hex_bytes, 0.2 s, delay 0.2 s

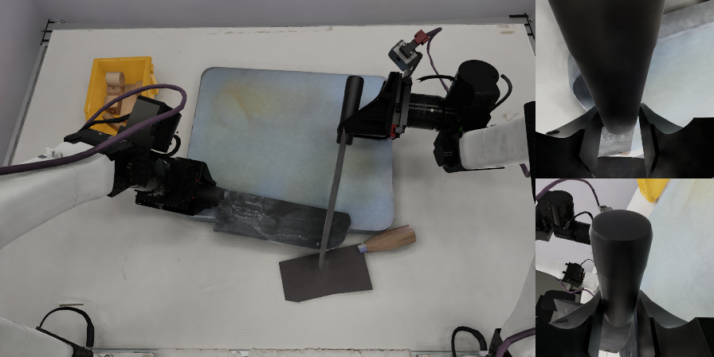R 119 601 384, -99 2 16, 9 90 43, 31. L -131 680 299, 17 95 24, 22 -28 94, 39. Camera 736, -2 90 43, 100 3 0

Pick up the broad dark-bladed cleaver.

8B96637EC7FA7F77F8FFF80B7FC805800800800FFF
